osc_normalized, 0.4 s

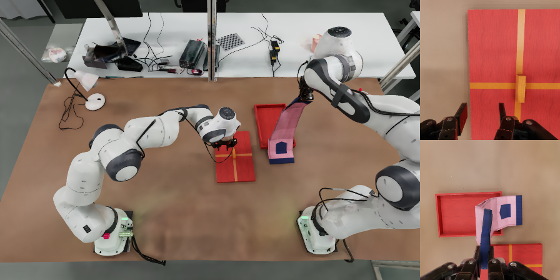R 489 -402 427, 0 0 -100, -100 -4 0, 12. L 373 -53 131, 0 0 -100, 5 -100 0, 45. Camera -145 21 1271, 45 0 -89, -1 -100 0

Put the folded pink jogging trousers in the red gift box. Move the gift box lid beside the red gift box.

[0.482, 0.022, -0.362, 0.000, 0.000, 0.000, 0.99, -0.054, 0.614, 0.215, 0.000, 0.000, 0.000, -0.03]
